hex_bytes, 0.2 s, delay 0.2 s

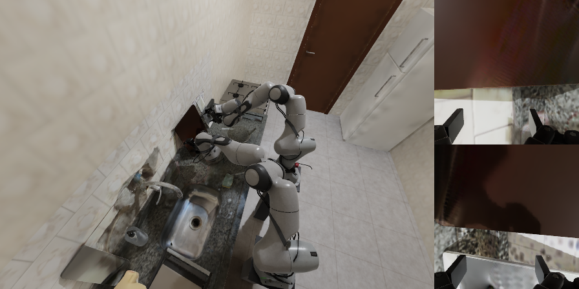R -82 989 1134, -71 65 27, -61 -76 24, 83. L -212 977 788, -77 55 32, 52 84 -19, 80. Camera 1150, 1 77 64, 100 -1 0

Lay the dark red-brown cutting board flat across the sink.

7F77F080580D80F8010F980180580180080080017C
